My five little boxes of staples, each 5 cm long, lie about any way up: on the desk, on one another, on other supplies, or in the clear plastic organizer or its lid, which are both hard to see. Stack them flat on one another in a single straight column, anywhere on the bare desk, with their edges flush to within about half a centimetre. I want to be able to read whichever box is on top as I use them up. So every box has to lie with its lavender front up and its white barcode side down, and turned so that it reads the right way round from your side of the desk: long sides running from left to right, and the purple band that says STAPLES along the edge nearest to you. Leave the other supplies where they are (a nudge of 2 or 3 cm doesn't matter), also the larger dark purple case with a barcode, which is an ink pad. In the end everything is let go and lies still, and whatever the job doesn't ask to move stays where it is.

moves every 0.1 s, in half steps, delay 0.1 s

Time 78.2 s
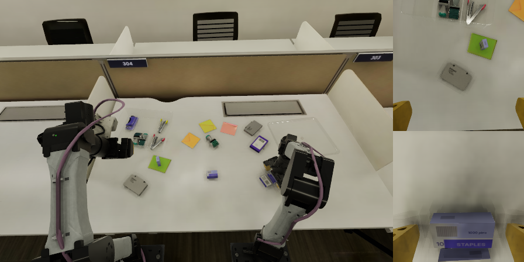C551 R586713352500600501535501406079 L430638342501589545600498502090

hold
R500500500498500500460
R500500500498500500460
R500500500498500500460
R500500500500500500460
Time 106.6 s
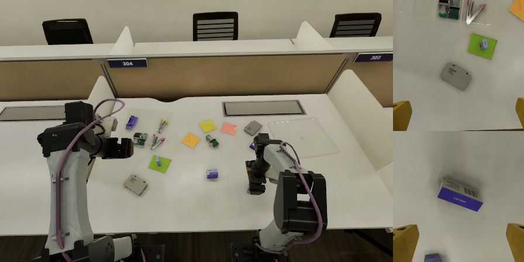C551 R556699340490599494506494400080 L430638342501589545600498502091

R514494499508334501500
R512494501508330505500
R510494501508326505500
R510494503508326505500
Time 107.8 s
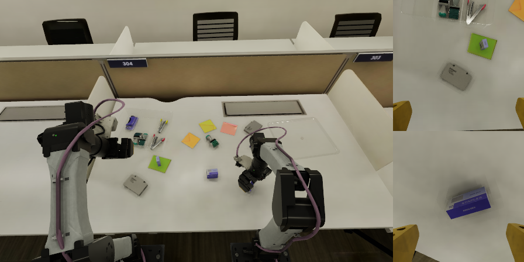C551 R557700339501599489576507565080 L430638342501589545600498502091

R514514501477462458500
R516516499477466456500
R518518501479468454500
R518518499479468454500
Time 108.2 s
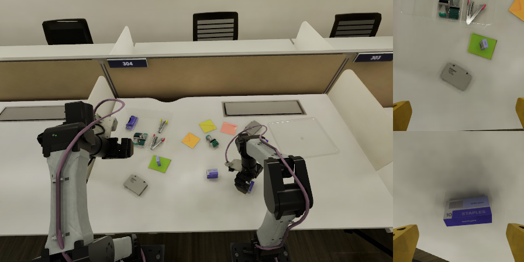C551 R555704339520596480561504579080 L430638342501589545600498502091

R518508501484478467500
R516506503490484473500
R516502503494488478500
R512504503493488480500
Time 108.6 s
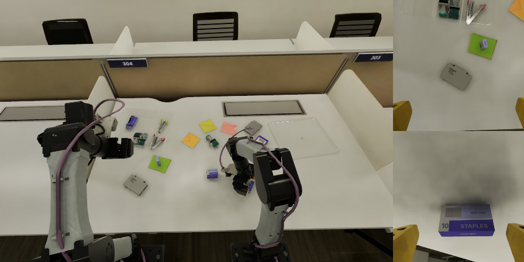C551 R556708339535591476553502585080 L430638342501589545600498502091

R510508503493490483500
R510510503497494488500
R508508505499496490500
R506506504501496492500
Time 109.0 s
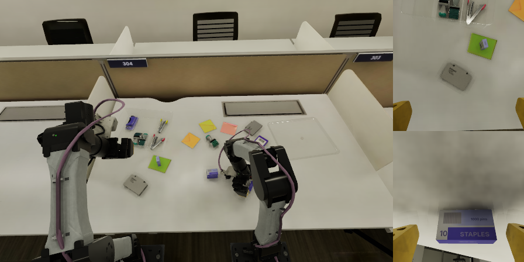C551 R557710339540588475550502587080 L430638342501589545600498502091

R506506502499498492500
R506504500496498494500
R506504498496498494500
R506500498496498494500
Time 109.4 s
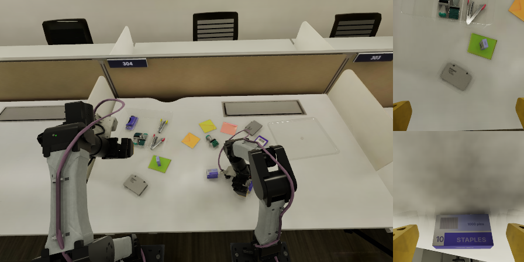C551 R557711340540588476550501587080 L430638342501589545600498502091

R506498498498498494500
R506498498498498494500
R506498498498498494500
R506498498496498494500
R506498496496498494500
R506498496496498494500
R506498496498498494500
R506498496498498494500
R504498496496498494500
R504498496496498494500
R504498496496498494500
R504498496496498494500
R504498496496498496500
R504498496
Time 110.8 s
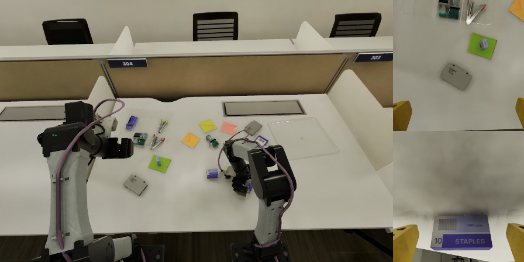C551 R557711340541588476549500587080 L430638342501589545600498502091

R504498496
R504498496
R504498496
R504498496
R504498496
R502496496
R502496496
hold
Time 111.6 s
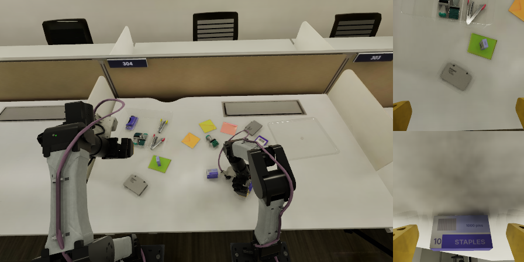C551 R557711340543587476549501587080 L430638342501589545600498502091

hold
hold
R500498500500500498460
R500498500500500498460
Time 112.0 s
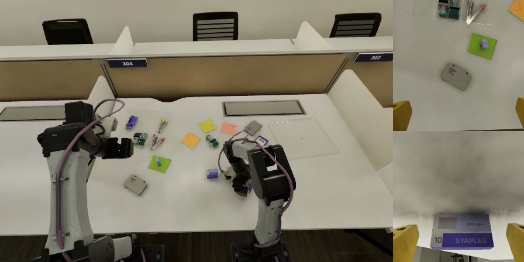C551 R558711340543587475549501587071 L430638342501589545600498502091

R500498502500500500460
R500500502500500500460
R500498502500502500460
R500498502500502500460
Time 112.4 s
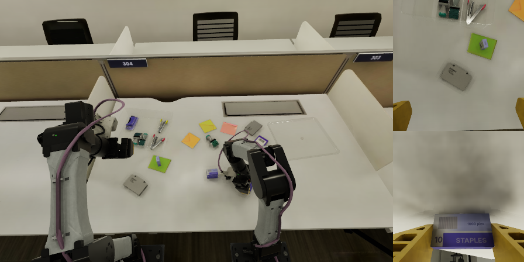C551 R558711340543587475548501588050 L430638342501589545600498502091

R494482502506504502490
R488466503512506507490
R476432506523514514490
R463402510535520522490
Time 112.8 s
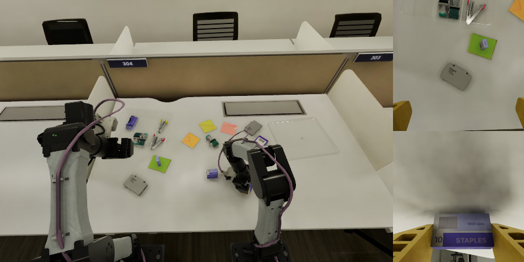C551 R557710339543587475549500587050 L430638342501589545600498502091

R453390511544524529490
R449396511544526531490
R447432506542526531490
R447462506540528533490
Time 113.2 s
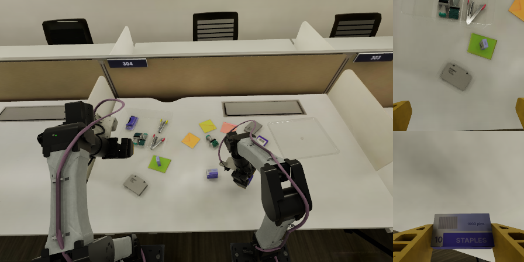C551 R552694341532594491557489582050 L430638342501589545600498502091

R447484510542528533490
R447496514544528535490
R442496524550528535490
R440494532554528538490
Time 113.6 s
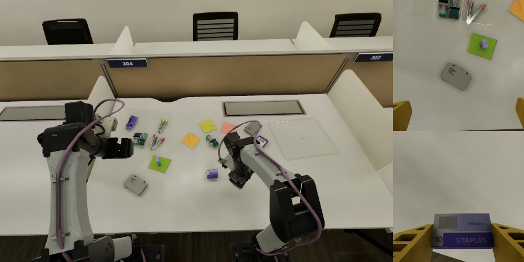C551 R547692339521598503567483573050 L430638342501589545600498502091

R439490536556530538490
R439486540555530540490
R439484542555530540490
R439482544557530540490
